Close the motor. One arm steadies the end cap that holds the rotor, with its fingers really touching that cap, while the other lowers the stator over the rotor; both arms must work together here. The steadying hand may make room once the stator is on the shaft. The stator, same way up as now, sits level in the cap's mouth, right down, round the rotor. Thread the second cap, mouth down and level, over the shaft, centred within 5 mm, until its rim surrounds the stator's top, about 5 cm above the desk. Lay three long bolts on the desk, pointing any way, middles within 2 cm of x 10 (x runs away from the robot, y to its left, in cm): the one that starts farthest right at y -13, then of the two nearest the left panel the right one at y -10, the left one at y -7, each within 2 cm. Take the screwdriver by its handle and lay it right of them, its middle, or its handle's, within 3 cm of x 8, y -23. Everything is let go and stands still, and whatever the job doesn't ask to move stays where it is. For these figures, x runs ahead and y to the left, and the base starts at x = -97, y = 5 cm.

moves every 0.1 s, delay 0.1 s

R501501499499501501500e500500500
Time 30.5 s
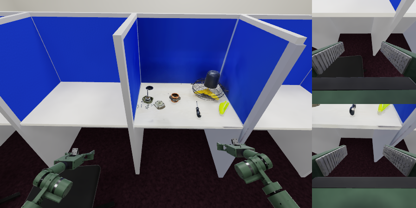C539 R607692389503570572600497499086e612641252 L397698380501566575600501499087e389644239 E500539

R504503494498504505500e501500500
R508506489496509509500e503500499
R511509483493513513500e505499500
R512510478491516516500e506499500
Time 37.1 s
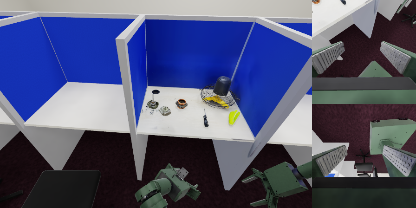C540 R600691315452588502494500400086e624646248 L534672323545576546570501429087e441639241 E500539

B517491509
B517491509
B518491509
B518491509
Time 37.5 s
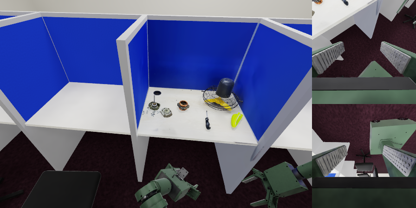C539 R602685317452588503493500400086e626640249 L536667326546576545569501428087e442633245 E500539

B518491510
B518491510
B518491510
B517491510
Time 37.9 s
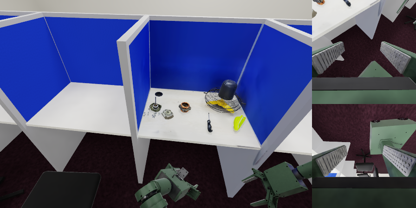C540 R602687317452588503493500400086e626642249 L536668325546576545569501428087e442635245 E500539

B517491509
B517491509
B518491509
B518491509
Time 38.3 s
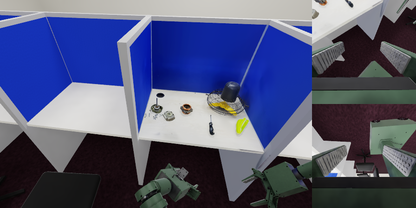C539 R603687323452588503494500400086e627642255 L537668330546576546570501429087e444635248 E500539

B518491510
B518491510
B517491510
B517491510
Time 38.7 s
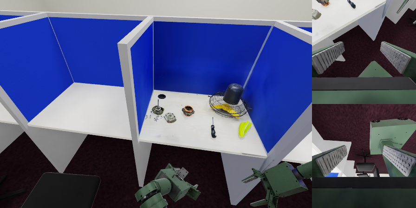C540 R601686316452588503493500400086e625641248 L536667324546576545569501428087e442634243 E500539

B517491509
B517491509
B518491509
B518491509
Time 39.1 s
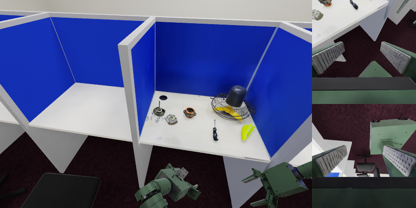C539 R605683314452588503493500400086e629638246 L539664322546576545569501428087e446631241 E500539

B518491509
B518491510
B517491510
B517491509
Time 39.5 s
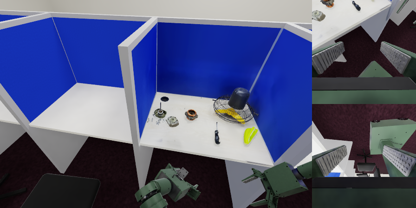C539 R604684318452588503493500400086e628639250 L538666327546576545569501428087e444632246 E500539

B517491509
B517491509
B518491510
B518491510
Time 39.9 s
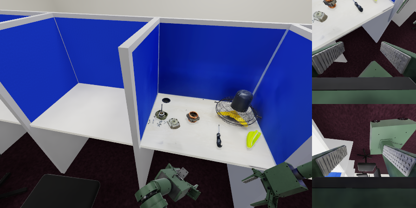C540 R604684317452588503492500400086e627639249 L538666326546576545569501427087e444632246 E500539

B518491510
B517491510
B517491509
B517491509
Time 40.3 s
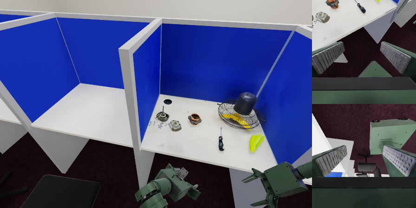C540 R602686317452588503493500400086e626641250 L537667326546576545569501428087e443634245 E500539

B517491509
B518491509
B518491509
B518491510
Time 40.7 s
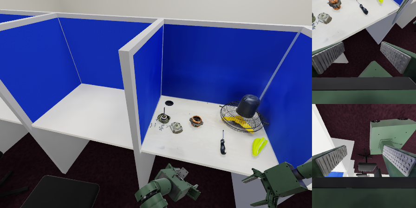C540 R599684315452588504492500400086e623639247 L534665324547576544568501427087e439632244 E500539

B517491510
B517491510
B517491510
B517491509
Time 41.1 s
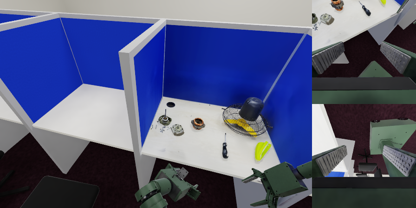C539 R604685318452588502495500400086e629640251 L538666325545576546570501429087e446633243 E500539

B517491509
B517491509
B517491509
B518490510
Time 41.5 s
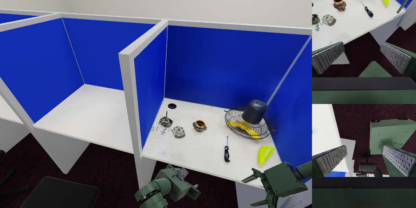C539 R602684316452588503494500400086e626639248 L536665324546576545570501428087e443632243 E500539

B518490510
B518490510
B517491510
B517491509
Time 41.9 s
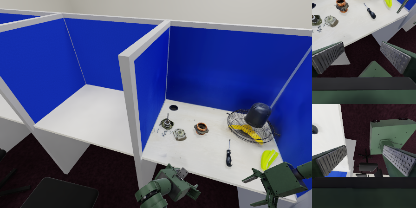C539 R602684314452588504492500400086e625639246 L536666323547576545568501427087e442632243 E500539

B517491509
B517491509
B517491509
B517491509
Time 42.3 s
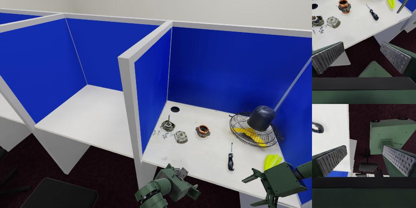C539 R603689319452588503493500400086e627644251 L537671327546576545569501428087e444638247 E500539

B517491510
B517491510
B518491510
B518491510
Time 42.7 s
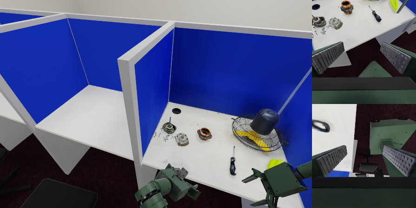C540 R603685319452588503493500400086e627640251 L537666327546576545569501428087e444633246 E500539

B518491509
B517491509
B517491509
B517491510
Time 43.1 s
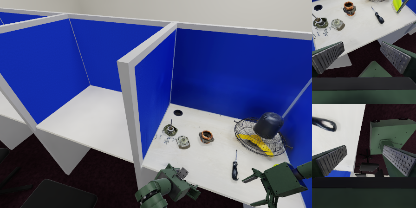C539 R602685322452588503493500400086e626640254 L536666330546576545569501428087e442633249 E500539

B517491510
B517490509
B517490509
B517490509
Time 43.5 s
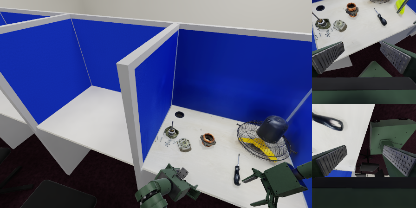C539 R602684318452588503493500400086e626639250 L537666327546576545569501427087e442633247 E500539

B517491509
B517491510
B517491510
B517491510
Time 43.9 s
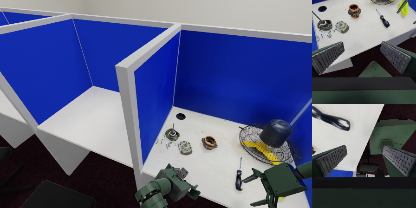C539 R602681320452588504492500400086e626636252 L537663329547576545568501427087e442629249 E500539

B517491510
B517491509
B517491509
B518491509
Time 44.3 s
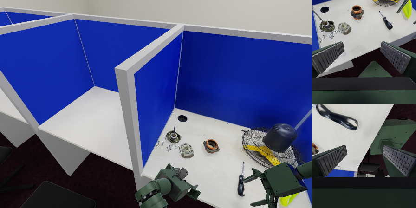C540 R603685319452588503494500400086e627640251 L537666327546576545569501428087e444633246 E500539

B518491509
B518491510
B517491510
B517491510
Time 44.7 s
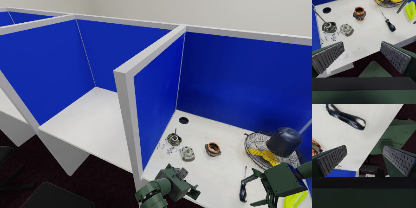C539 R600686320452588503493500400086e624641252 L535667328546576545569501428087e441634247 E500539

B517491510
B517490509
B517490509
B517490509
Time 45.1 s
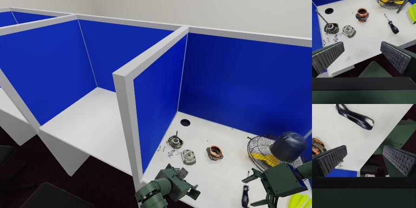C540 R603688320452588503493500400086e627643252 L538669329546576545569501428087e444636248 E500539

B517491509
B517491509
B517491510
B517491510
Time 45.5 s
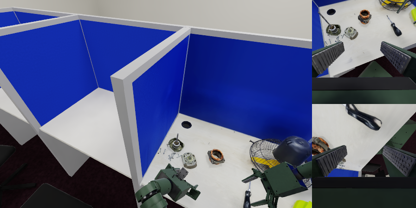C539 R600683318452588504491500400086e623638249 L535664327547576544568501427087e439631248 E500539

B517491510
B517491510
B517491509
B517491509
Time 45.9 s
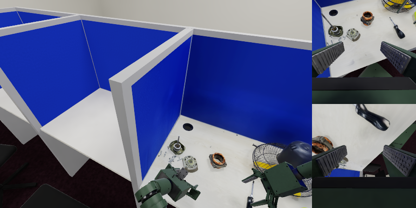C539 R602685317452588503493500400086e626640249 L537667326546576545569501428087e443633244 E500539

B518492509
B518492509
B518492510
B518492510
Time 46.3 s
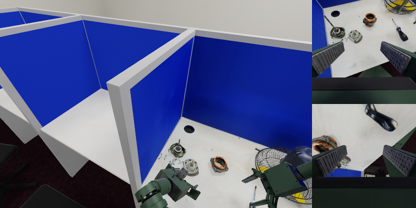C539 R605684321452588503493500400086e629639253 L539665329546576545569501428087e446632248 E500539

B518492510
B518493510
B518493509
B518493509
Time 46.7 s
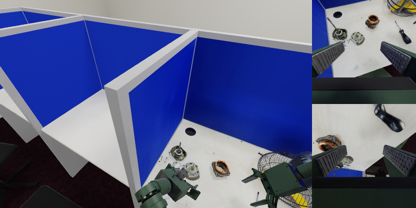C539 R604686319452588503493500400086e628641251 L538667328546576545569501428087e444634247 E500539

B518493509
B518493509
B518493510
B518493510
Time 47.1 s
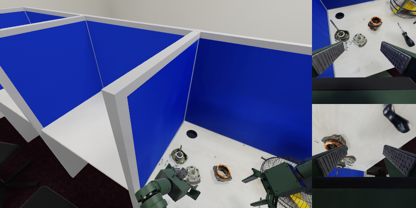C539 R601684319452588503493500400086e625639251 L536665327546576545569501428087e442632247 E500539

B518493510
B518493509
B518493509
B518493509
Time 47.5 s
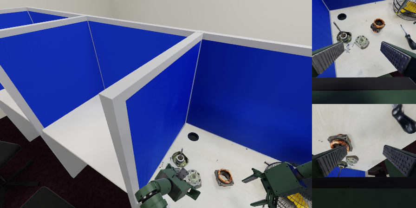C539 R603684318452588503493500400086e627639250 L538666326546576545569501428087e444632245 E500539

B519493509
B519493510
B519493510
B518493510
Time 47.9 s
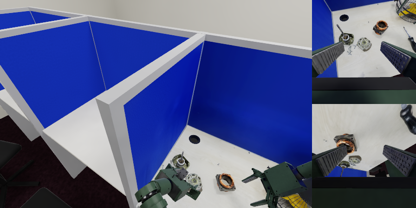C539 R603685317452588503493500400086e627640249 L537666325546576545569501428087e443633245 E500539

B518493510
B518493509
B518493509
B518493509
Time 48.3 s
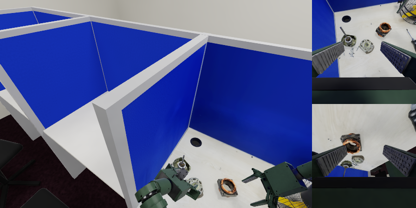C540 R604684317452588503493500400086e627639249 L538666325546576545569501428087e444632244 E500539

B518493509
B518493509
B519493510
B519493510
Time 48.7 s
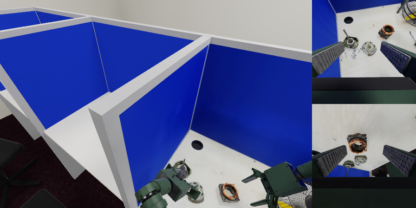C539 R607685320452588503493500400086e631640252 L541666328546576545569501428087e447633247 E500539

B519493510
B518493509
B514495507
B509497504
